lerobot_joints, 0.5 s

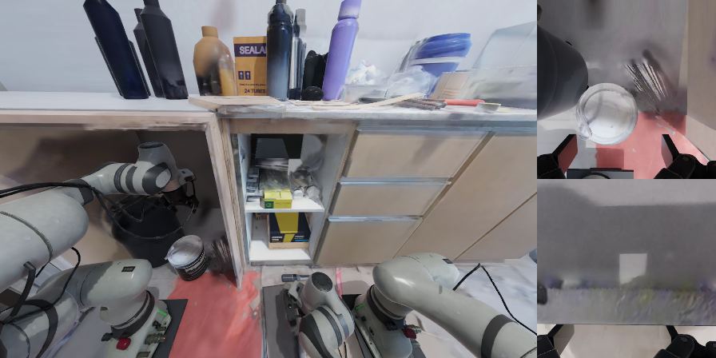R joints 10 -75 120 -161 120 115 -70, 7 -168 34, -2 11 -99, 100 9 -1, 88. L joints 8 -55 -24 -155 -18 109 -4, 305 369 429, 14 1 -99, 1 -100 -1, 88. Camera -223 -4 949, 84 -3 -54, -3 -100 2
{"right_j1.pos": 10.1, "right_j2.pos": -74.7, "right_j3.pos": 119.6, "right_j4.pos": -160.6, "right_j5.pos": 120.1, "right_j6.pos": 115.1, "right_j7.pos": -70.4, "right_grip.pos": 100, "left_j1.pos": 7.7, "left_j2.pos": -54.9, "left_j3.pos": -24.1, "left_j4.pos": -154.5, "left_j5.pos": -18.3, "left_j6.pos": 109.0, "left_j7.pos": -4.3, "left_grip.pos": 100}

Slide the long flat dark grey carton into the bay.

{"right_j1.pos": 6.3, "right_j2.pos": -77.7, "right_j3.pos": 117.3, "right_j4.pos": -153.9, "right_j5.pos": 117.5, "right_j6.pos": 115.3, "right_j7.pos": -67.3, "right_grip.pos": 100, "left_j1.pos": 7.7, "left_j2.pos": -54.9, "left_j3.pos": -24.1, "left_j4.pos": -154.5, "left_j5.pos": -18.3, "left_j6.pos": 109.0, "left_j7.pos": -4.3, "left_grip.pos": 100}
